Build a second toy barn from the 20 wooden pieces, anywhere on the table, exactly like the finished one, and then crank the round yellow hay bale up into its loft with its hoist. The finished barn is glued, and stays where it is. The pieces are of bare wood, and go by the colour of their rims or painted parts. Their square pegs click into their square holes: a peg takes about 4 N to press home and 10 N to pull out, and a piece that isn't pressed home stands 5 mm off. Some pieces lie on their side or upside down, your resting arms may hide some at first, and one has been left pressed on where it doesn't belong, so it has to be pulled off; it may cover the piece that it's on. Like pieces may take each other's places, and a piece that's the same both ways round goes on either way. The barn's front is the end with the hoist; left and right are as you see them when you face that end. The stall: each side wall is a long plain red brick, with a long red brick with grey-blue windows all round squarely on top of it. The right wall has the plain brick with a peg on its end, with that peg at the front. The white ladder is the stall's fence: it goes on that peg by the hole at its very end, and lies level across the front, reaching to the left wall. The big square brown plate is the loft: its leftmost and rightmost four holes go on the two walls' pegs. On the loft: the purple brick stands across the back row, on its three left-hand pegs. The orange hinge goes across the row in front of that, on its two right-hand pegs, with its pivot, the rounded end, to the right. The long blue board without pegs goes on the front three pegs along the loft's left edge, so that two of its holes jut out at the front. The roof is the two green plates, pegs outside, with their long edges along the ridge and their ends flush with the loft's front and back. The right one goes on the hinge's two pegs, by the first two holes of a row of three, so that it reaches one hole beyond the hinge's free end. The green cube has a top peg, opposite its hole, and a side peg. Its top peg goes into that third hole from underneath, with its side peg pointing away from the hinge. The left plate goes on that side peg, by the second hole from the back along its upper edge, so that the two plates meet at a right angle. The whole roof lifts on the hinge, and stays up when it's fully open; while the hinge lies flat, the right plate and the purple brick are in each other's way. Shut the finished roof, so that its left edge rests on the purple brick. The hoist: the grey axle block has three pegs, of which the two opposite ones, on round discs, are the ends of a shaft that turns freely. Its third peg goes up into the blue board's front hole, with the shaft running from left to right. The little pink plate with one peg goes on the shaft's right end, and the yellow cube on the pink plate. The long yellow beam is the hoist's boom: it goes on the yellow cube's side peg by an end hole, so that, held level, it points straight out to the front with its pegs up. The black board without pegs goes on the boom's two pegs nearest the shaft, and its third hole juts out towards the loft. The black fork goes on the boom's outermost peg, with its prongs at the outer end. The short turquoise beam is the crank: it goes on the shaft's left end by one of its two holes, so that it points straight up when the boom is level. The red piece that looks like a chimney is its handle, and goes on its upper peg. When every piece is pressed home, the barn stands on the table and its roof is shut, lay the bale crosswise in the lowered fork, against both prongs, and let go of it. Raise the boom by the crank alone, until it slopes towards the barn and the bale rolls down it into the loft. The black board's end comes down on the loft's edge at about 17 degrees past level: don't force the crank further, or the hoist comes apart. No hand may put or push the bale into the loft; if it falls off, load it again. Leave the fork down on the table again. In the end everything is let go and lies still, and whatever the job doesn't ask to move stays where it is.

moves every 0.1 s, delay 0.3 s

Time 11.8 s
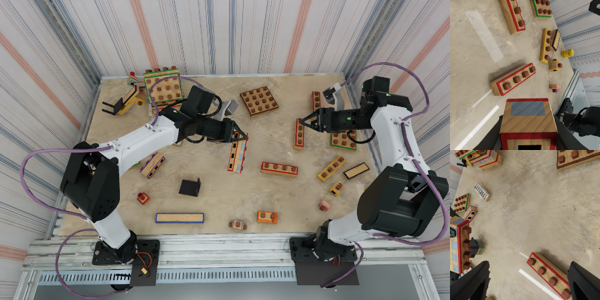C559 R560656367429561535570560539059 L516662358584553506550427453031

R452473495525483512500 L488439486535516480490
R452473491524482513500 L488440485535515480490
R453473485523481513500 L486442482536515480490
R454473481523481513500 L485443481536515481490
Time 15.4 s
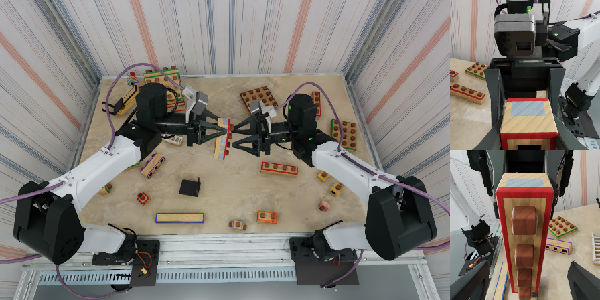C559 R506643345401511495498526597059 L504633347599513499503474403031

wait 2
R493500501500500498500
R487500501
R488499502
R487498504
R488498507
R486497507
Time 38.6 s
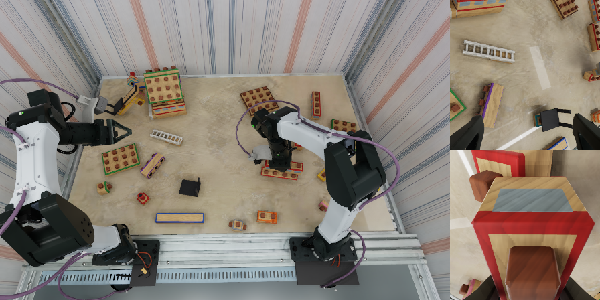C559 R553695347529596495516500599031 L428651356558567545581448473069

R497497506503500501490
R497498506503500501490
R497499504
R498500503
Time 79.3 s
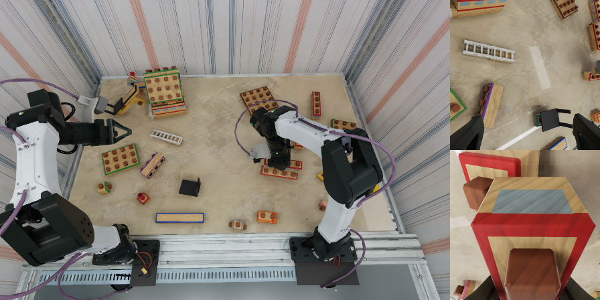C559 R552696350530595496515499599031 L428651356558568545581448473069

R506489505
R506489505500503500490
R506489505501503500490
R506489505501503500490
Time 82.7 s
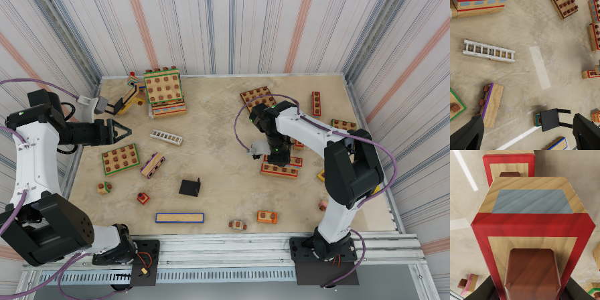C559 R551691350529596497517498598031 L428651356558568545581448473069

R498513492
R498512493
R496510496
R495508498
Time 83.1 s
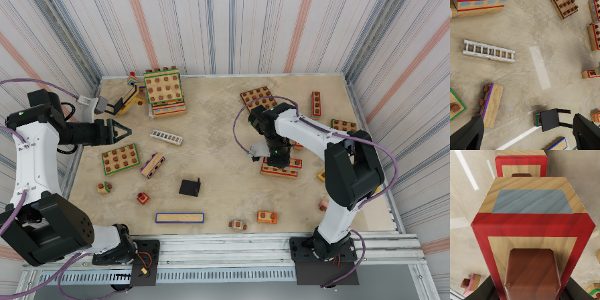C559 R551692348530595496516499599031 L428651356558568545581448473069

R495508498
R495508498
R495508498
R495507498
R496504499
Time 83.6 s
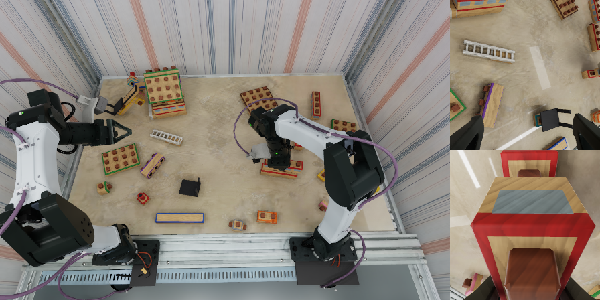C559 R551693347530595496516499599031 L428651356558568545581448473069

R497503499
R498502499
hold
hold
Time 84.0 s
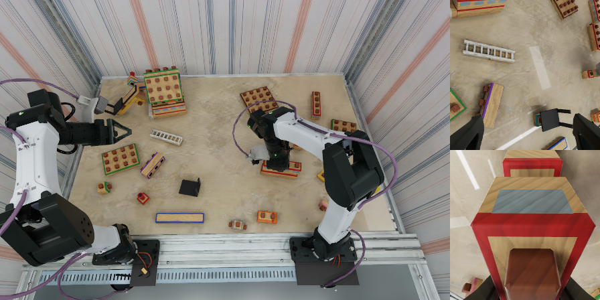C559 R551694347530595497516498599031 L428651356558568545581448473069

hold
hold
R501501500
R503502500
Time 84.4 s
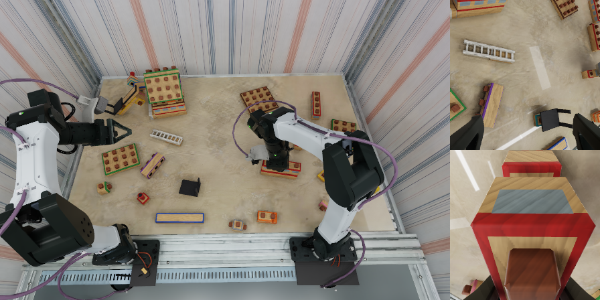C559 R550694347529596497517498599031 L428651356558568545581448473069

R503502500
R502502500
R502501502
R501500502
R502500502
R502500502
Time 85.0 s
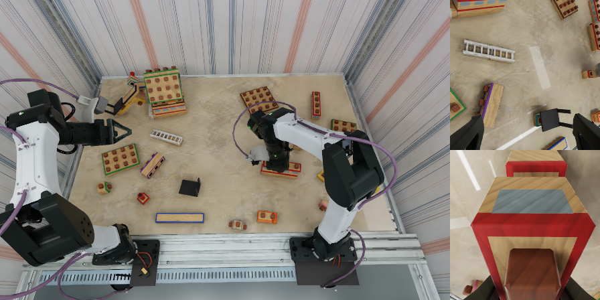C559 R550695347529596497516499599031 L428651356558568545581448473069

hold
hold
hold
R501501501
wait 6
R500501500499499500490
hold
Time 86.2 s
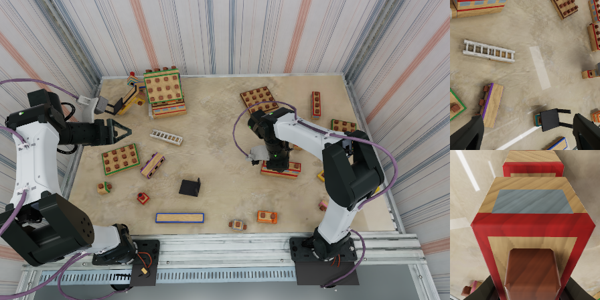C559 R551695347529596497516499599031 L428651356558568545581448473069

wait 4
R500501500499501501490
R499501500
R499500501
hold
hold
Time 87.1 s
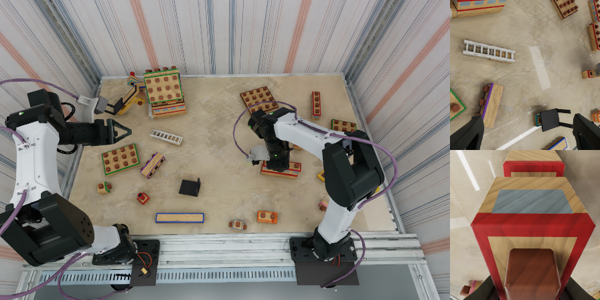C559 R551695347529596496516499599031 L428651356558568545581448473069

hold
hold
hold
hold
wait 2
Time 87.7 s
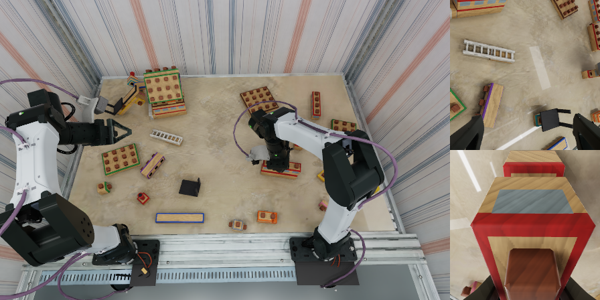C559 R551695347528596496516500599031 L428651356558568545581448473069

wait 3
R500501500501500499490
R500502500
R500503499
R500504499
R500504499
R500504499
R500504499
R500504499
R500504499
R501504499
R501504498
R501503499
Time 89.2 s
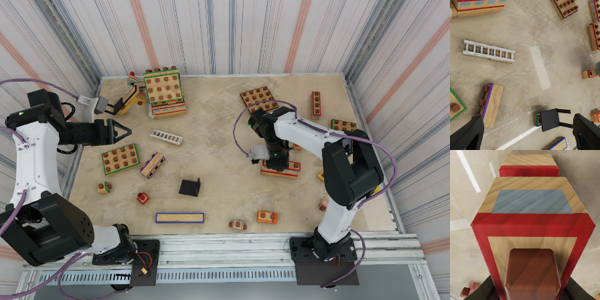C559 R550695348528596496516499599031 L428651356558568545581448473069

hold
hold
hold
R499505499499500500490
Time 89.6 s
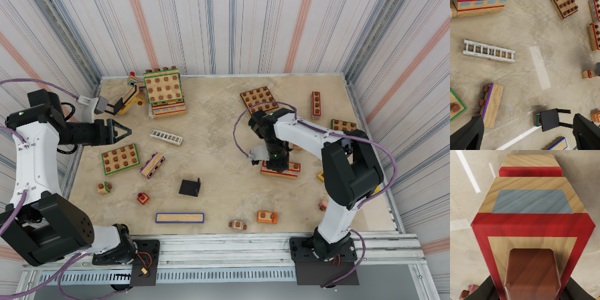C559 R550696348528596496516499599031 L428651356558568545581448473069

R497510498498500501490
R495516496496500502490
R494522495495501503490
R492528493494501504490
R491534492493501505490
R490539489492501506490
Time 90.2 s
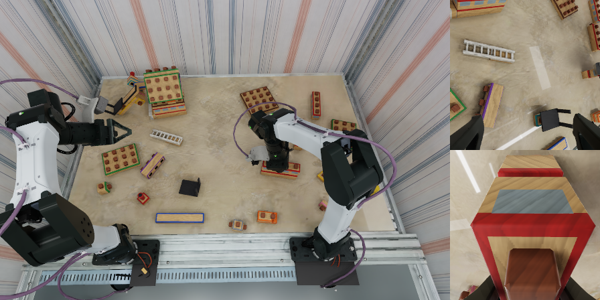C559 R550697348528596496516499599031 L428651356558568545581448473069

R488543487491502507490
R487542488491502507490
R487545487490502508490
R485545491490502508490
R484543495490502509490
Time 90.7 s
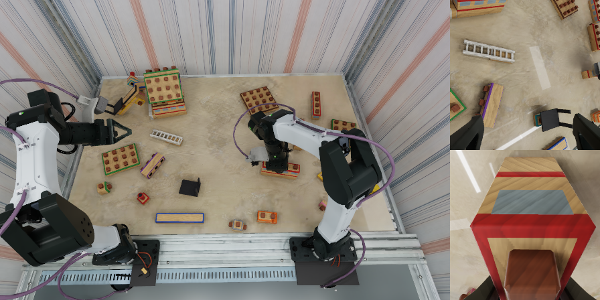C559 R550698348528596496516500599031 L428651356558568545581448473069

R487542492490502510490
R489541488490501510490
R489541484491501510490
R490540480492501509490
R487542481492502508490
R485544482491502506490
R483544487490502505490
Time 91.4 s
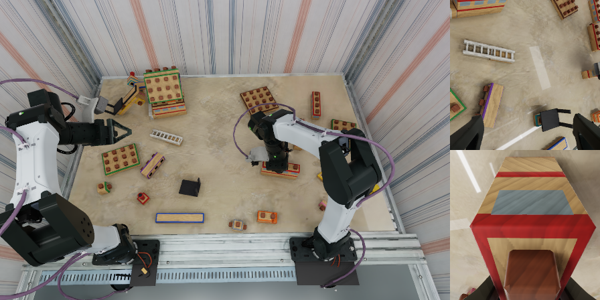C559 R550698348528596496516499599031 L428651356558568545581448473069

R481544492490502506490
R487531494492501504490
R494518496495501504490
R497507499499500502490
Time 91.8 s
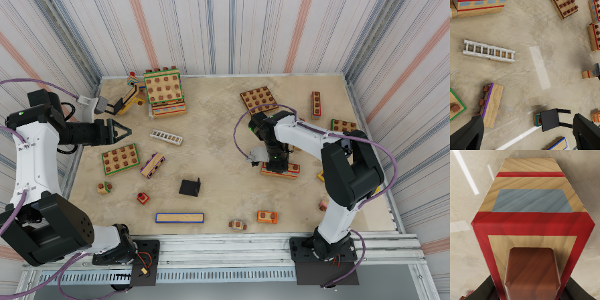C559 R550698348528596497516498599031 L428651356558568545581448473069

R502498500500499500490
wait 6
R500501500499499500514
R500501500500499500513
R500501500500499500512
hold
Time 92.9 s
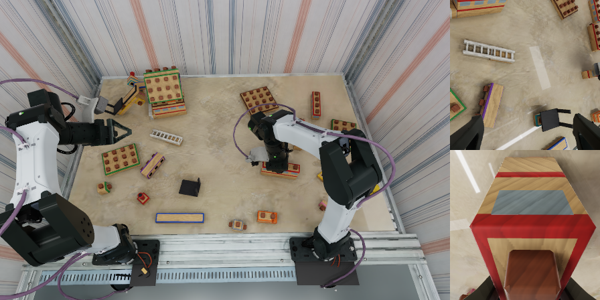C559 R550698348528596496516499599031 L428651356558568545581448473069

hold
hold
R499492498499500500500 L504505500500503503510
R497485496498501500500 L508509500500507506510
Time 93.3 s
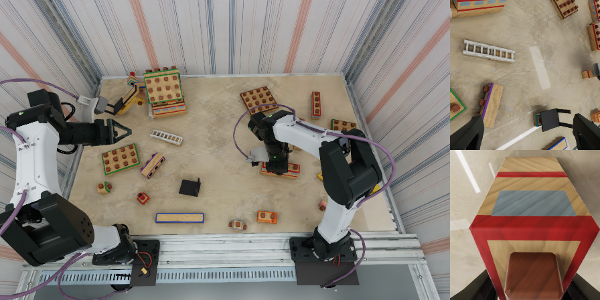C559 R550698348528596496516499599043 L428651356558568545581448473069

R495478493497501500500 L512513500499510508506
R494471491496501499500 L513517500499512511500
R492463494496507504500 L517522498499515513500
R492458496496512508500 L521527497498518515500
R496464498497518512500 L524530495499521517500
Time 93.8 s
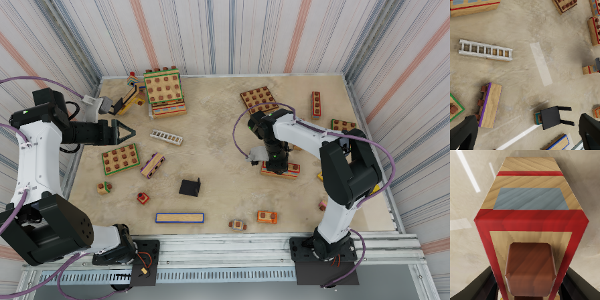C559 R550696348528596496516499599043 L431652355559569542581450468079

R501472497496521515500 L523532495499522517500
R506478494496523516500 L520531494500522518500
R504476495497524518500 L519530495501522518500
R502473497499524519526 L518529494502522518500
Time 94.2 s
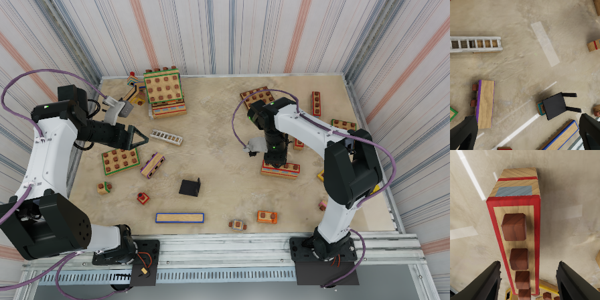C559 R548689350522597493525501597043 L439658353557576529578459454079

R501472497500523519526 L518528493502522517500
R501471497500523519514 L517528492502523517500
R500472497499523519500 L516527492503523517500
R500472498499523520500 L515527490503523517500
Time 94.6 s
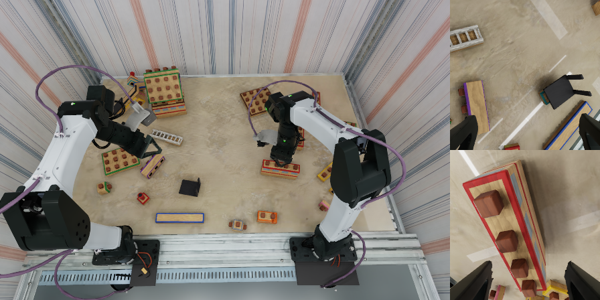C559 R552687351507599487545509589062 L448664350552584516570469436079

R500471498499523520500 L514526490503523517500
R500469499500522520500 L513525490503523517500
R500468499501522520500 L512525490504523516500
R500467499501522521500 L511525488504524516500
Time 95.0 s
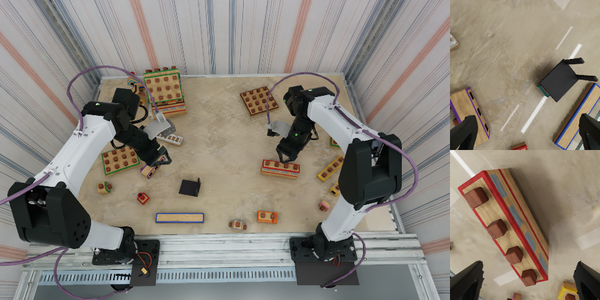C559 R555683353487598487564518574069 L456671345541591504554479419079

R500466500502522521500 L510524488504524516500
R501466500502522522500 L509522489505524516500
R500465500502521522500 L508522489505524516500
R501465501502521522500 L507521489506524516500
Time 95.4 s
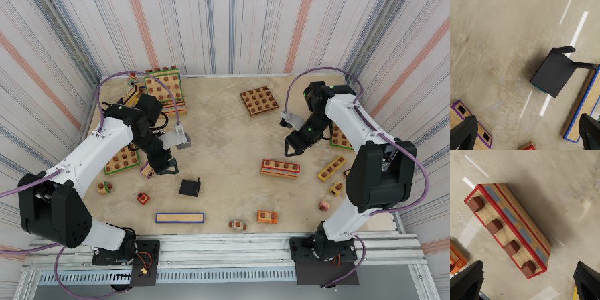C559 R559678355470595494576528559069 L462676341530595498535487407079

R501464501503521522500 L507521489506524516500
R502462501504520523500 L507520489506524516500
R503460501505520523500 L506519490506524516500
R503459502506519522500 L506517490506522514500
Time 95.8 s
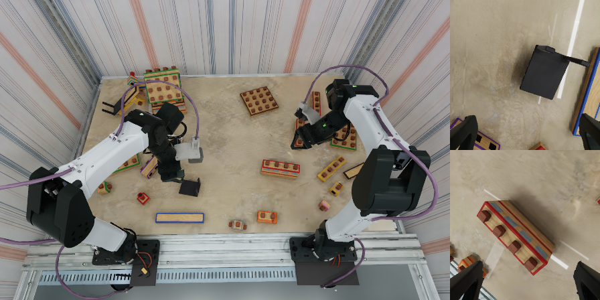C559 R562673357457590502581538545069 L467680337520598496515493401079

R502462501506516521500 L504516490505519512500
R500464501506513519500 L503514491504516510500
R499468500506511515500 L499511496503510508500
R498471499505508513500 L496509500503506507500
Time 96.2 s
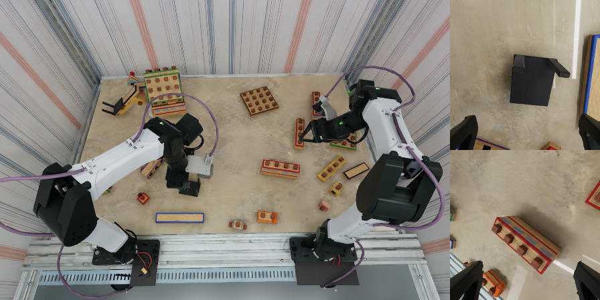C559 R568666359443581516581552527069 L472684331507600497489498401079

R498473498506507511500 L494508502502503506500
R499474498506506509500 L494507502502503505500
R499475497506506509500 L495507501502503505500
R499475498506506508500 L495507501501503505500
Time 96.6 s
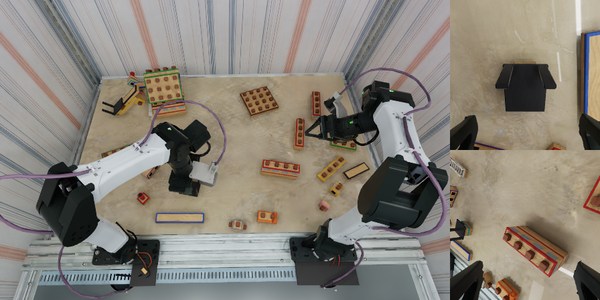C559 R570662360438575523579558520069 L473685330504600498483499402079

R498476498506505508500 L496506500501502504500
R496479498505504507500 L498504501
R494480498505502506500 L499501500
R493481497505501505500
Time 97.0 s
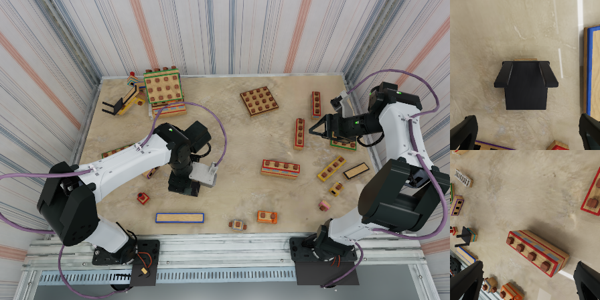C559 R572660360437573527578561517069 L472687330502600499481499402079

R493481497505501505500
R493481497505501505500
R494484497504501504500
R496489498503501503500
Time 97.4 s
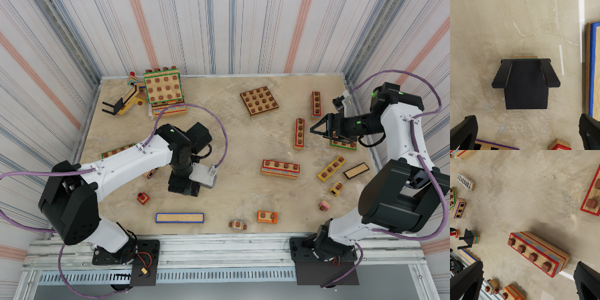C559 R572659360436572528577562516069 L472687330500600500480500402079

R498496499
hold
hold
hold
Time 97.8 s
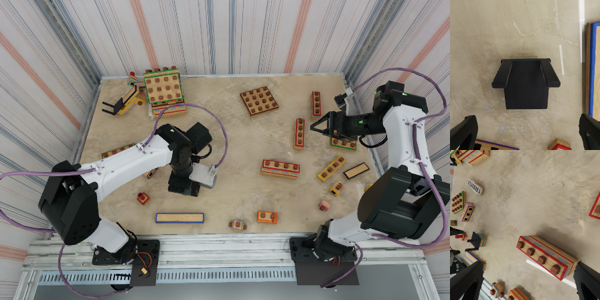C559 R571655359434568532575563519069 L472687330500600500480500402079

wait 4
L502507502501500499500
L504514504
L503521504
L502523503
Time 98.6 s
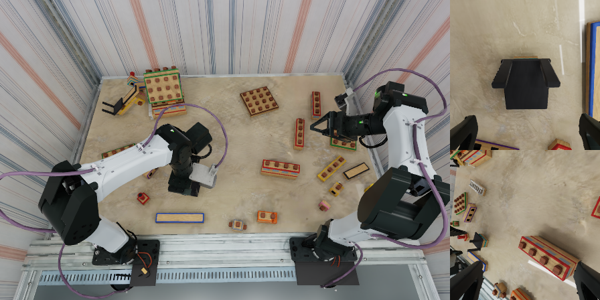C559 R570655359434568532575564518069 L472687330500600500480500402079

L502517503
L502514503
L502513503
L501515501
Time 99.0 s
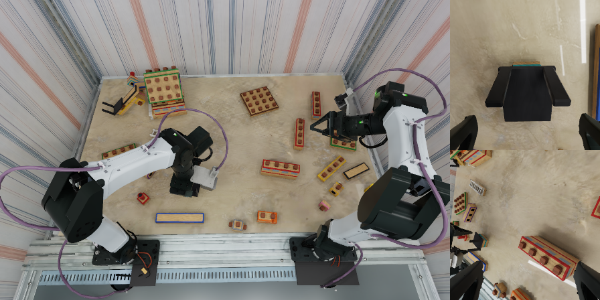C559 R570655359434568532575564518069 L472693330500600499480499402079

L500511501
L501509501
L500509501
L499510500
